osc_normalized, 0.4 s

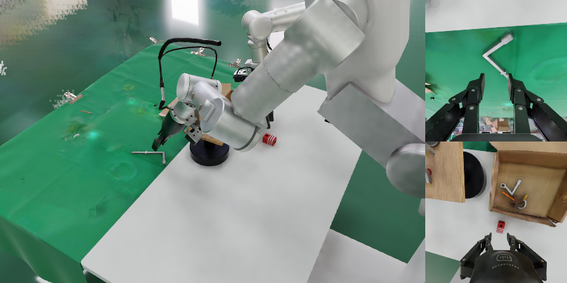R 214 -164 100, -29 9 -95, 17 -98 -14, 49. L 525 116 65, 51 -4 -86, 7 100 0, 35. Camera -159 901 1033, 37 -63 -68, -86 -50 0

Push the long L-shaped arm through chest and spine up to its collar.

[-0.020, 0.009, -0.058, -0.181, 0.085, -0.234, 0.19, 0.000, 0.000, 0.000, 0.000, 0.000, 0.000, 0.41]
